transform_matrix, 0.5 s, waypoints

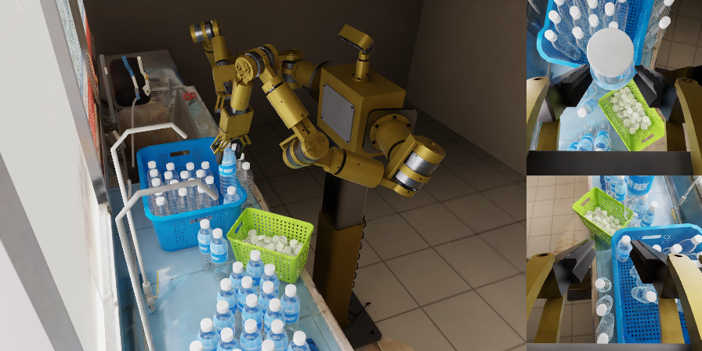R 420 -63 406, 4 63 -78, 99 -10 -3, 47. L 497 129 398, 7 -37 -93, -98 -19 0, 56. Camera 782 1238 1110, -28 -77 -56, -94 34 0
right matrix: 0.101 0.994 0.042 0.420 0.770 -0.105 0.629 -0.063 0.630 -0.031 -0.776 0.406; gripper: 0.047
left matrix: 0.173 -0.983 0.068 0.497 -0.911 -0.186 -0.367 0.129 0.374 0.002 -0.928 0.398; gripper: 0.056

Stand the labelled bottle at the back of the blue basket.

right matrix: -0.036 0.997 -0.061 0.449 0.655 0.070 0.753 -0.049 0.755 -0.013 -0.656 0.474; gripper: 0.048
left matrix: 0.079 -0.996 0.027 0.447 -0.926 -0.084 -0.368 0.003 0.369 0.004 -0.930 0.393; gripper: 0.043
